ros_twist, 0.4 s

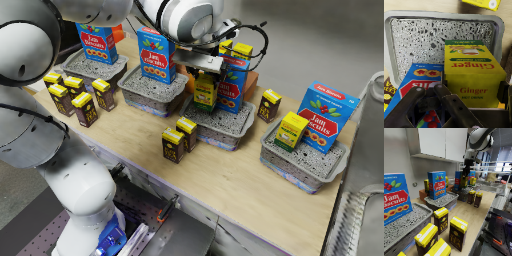R 480 -77 233, 12 0 -99, -13 99 -2, 59. Camera -161 -398 790, 59 34 -73, 52 -85 2

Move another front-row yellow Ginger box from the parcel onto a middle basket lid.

twist: {linear: {x: 0.001, y: 0.001, z: -0.027}, angular: {x: 0.00, y: -0.01, z: 0.00}}
gripper: {position: 0.019}
